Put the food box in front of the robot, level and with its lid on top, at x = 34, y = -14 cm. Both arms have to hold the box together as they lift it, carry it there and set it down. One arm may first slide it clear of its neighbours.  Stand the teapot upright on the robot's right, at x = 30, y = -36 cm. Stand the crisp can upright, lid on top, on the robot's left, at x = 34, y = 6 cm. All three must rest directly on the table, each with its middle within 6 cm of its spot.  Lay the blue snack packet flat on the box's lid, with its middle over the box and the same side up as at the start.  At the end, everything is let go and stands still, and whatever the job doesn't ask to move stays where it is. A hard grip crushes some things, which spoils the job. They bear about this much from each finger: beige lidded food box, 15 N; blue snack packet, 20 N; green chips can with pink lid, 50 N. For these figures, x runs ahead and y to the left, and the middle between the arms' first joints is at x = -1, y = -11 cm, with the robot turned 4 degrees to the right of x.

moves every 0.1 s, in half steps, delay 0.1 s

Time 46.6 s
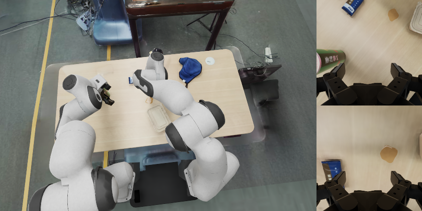C572 R484768374480598493515496401085e536648281 L430735341519597516572498431085e450625227

R457530570506508477500 L409492541482484513500
R452528578506510477500 L398490543479484515500
R462526565505508479500 L414494535482486513500
R462528565507506479500 L414496535482486513500
R467528560507506479500 L416500534482484513500
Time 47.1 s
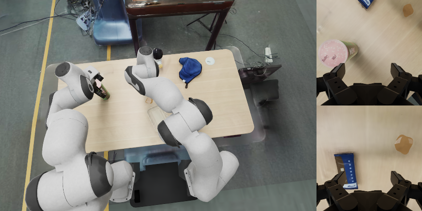C572 R474769383486599495511496401085e529658286 L419732348512599511577498436085e446625236

R469526558507506479500 L419502530481484515500
R471524554507506479500 L423502529484486514500
R476522549509506481500 L430502524484488512500
R484522540509506483500 L441502515486490510500
R489520533509504483500 L444504510488490510500
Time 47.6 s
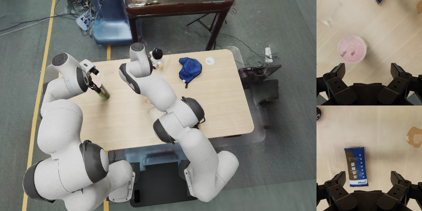C572 R468770390491600496508496400085e525667290 L410731354506600506580499440085e442626244

R492518529507504483500 L448504506491490509500
R494516527506504485500 L449504504491490509500
R494516527506504485500 L449502502489492508500
R494518527508504485500 L449502504488492510500
R494520527508504485500 L448502506490492511500
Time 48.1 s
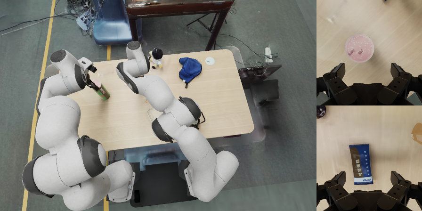C572 R465771393493600496507497400085e523672292 L407732356504600504581499442085e440627247

R496520524506504485500 L453504505491492509500
R501518520506504487500 L458504500491492507500
R504518517506504487500 L460504496491494507500
R506516515508504487500 L462504494493494507500
R508516513506502489500 L465502493493494507500
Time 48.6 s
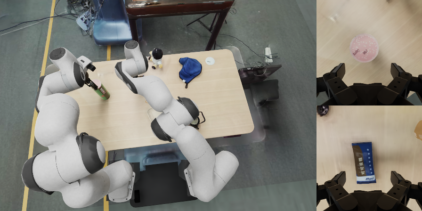C572 R464771394495600496506497400085e522675293 L405732358504600503582499443085e439628249

R508516513506502489500 L465502493493494507500
R504514511505502491500 L470502495493494505500
R501512506505502493500 L482502499495496503500
R498506502 L494502501
hold
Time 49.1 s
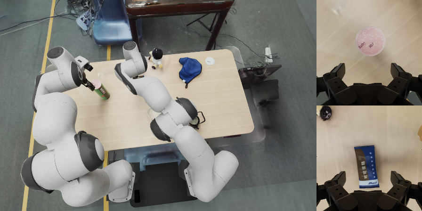C572 R465773396500600499505499400085e521678294 L400732356501600500584499445085e438628250

L506500501
R504496503 L504498499
R504496503
hold
hold
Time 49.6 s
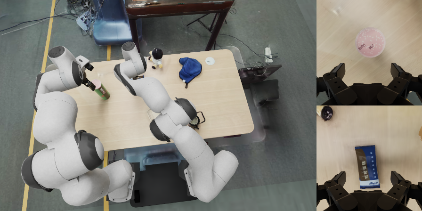C572 R465773396501600500505500400085e521678293 L400732357501600500584499445085e438628251

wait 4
R498506498498496502500 L503516494
R494514497498490502500 L505532491
R492526499498484502500 L507556491
R490538500498478502500 L509576495
R491550503500480502500 L509590505
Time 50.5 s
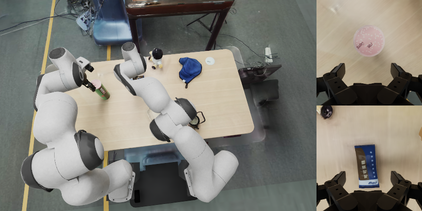C572 R464774396501600499508499400085e521679294 L401735356501600499584498445085e437629251

R493556507500486500500 L512592514
R495546507500490500500 L510570516
R495544507500492500500 L514556524
R495542509502492502500 L516542529
R495534509502494502500 L516532529
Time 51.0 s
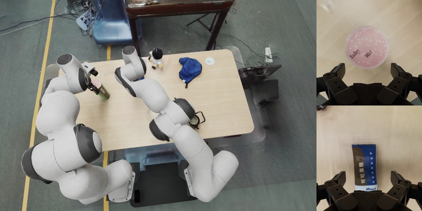C572 R464782395501600499512499401085e520682295 L402747356501600498583498445085e435630256

R495530509500494502500 L518526531
R495526507500494502500 L515522533
R495524507500494502500 L513520534
R495522507500494502500 L511520536
R495520507500494502500 L509518532
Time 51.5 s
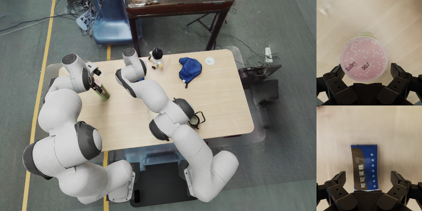C572 R464786395501600500512499401085e520684295 L405750359501600498583498445085e434632259

R495520507500494502500 L507518531
R495522507500494502500 L509518532
R495522507500494502500 L509520532
R493520507500494502500 L508518529
R493516507500494502500 L506516525
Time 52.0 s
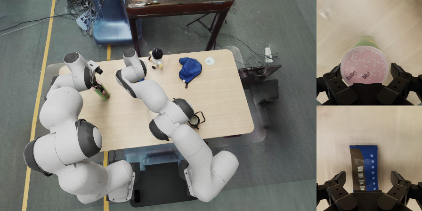C572 R464788395501600499512499401085e520685296 L406751362501600498583498445085e434632261

R493512509500494502500 L503514521
R495510509500494502500 L501512518
R495510507500494502500 L501512518
R497510506 L502510514
R497508504 L500508510
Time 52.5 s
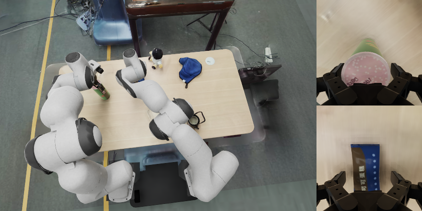C572 R463789396501600500514499401085e520687296 L407752364501600499583499445085e433633262

R498504502 L497504504
L496500501
L496498499
R501496496 L498498498
R503498496
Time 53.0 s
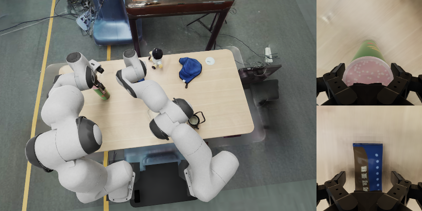C572 R463790397500600500515500401085e520688297 L407753365501600500584499445085e433634263

R503498494
R503498496
R503498496
R503498496
R502498498
hold
R502498498500500500466 L500498498500500500460
R502498498500500500466 L500498498500500500460
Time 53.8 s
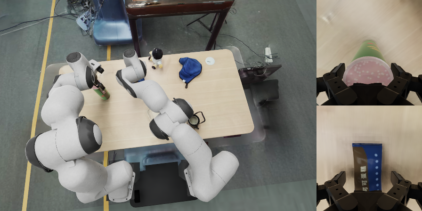C572 R463790396500600499515499401083e520688297 L407753365501600500584499445084e433634263

R502498498500500500468 L500498498500500500460
R502498498500500500484 L500498498500500500460
L500500498500500500460
L500500498500500500460
L500500498500500500460
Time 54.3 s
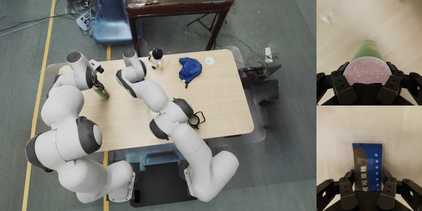C572 R463790396500600499515499401050e520688297 L407753365501600500584499445066e433634263

L500500498
L500500498
L500500498
L500500498
R498482500 L500482498
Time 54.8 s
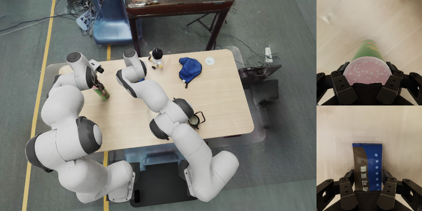C572 R463790396500600499515499401050e520687297 L407753365501600500584499445066e433634263

R498464500 L500464498
R498442500 L501440496
R498428498 L501420496
R501428496 L501414496
R505434497 L503418496
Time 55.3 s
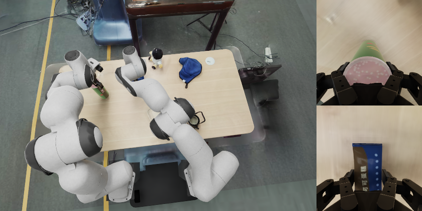C572 R462782397499600499515500401050e521684296 L407747365499600501584501445066e434632261

R507460497 L504442499
R507482497 L506466499
R507500497 L506484499
R507508497 L506492499497502495490
R504506499 L508494499497502495490
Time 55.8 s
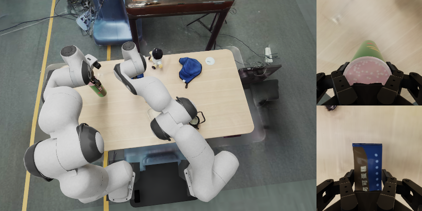C572 R463774396499600499515499401050e522679295 L406739364498600501584502445066e436631257

L506492503
R497498504 L505494505
R497498504 L505496505
R497500504 L505500505
R497500504 L504502503
